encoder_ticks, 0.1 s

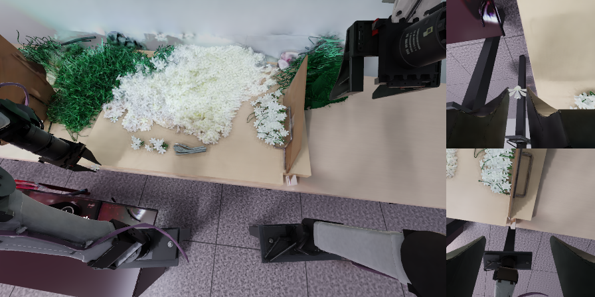R joints -10 86 111 -87 -6 -11, 279 -271 319, 48 1 -88, 3 -100 0, 87. L joints 41 109 73 -58 0 -29, 230 410 44, -5 -5 -100, 94 -34 -3, 22. Camera 52 2 564, 41 -3 -91, -3 -100 2
1929,3025,3307,1060,1985,1928,87,2517,3285,2881,1383,2050,1723,22

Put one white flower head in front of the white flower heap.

1929,3025,3307,1060,1985,1928,87,2385,3319,3006,1321,2049,1556,15
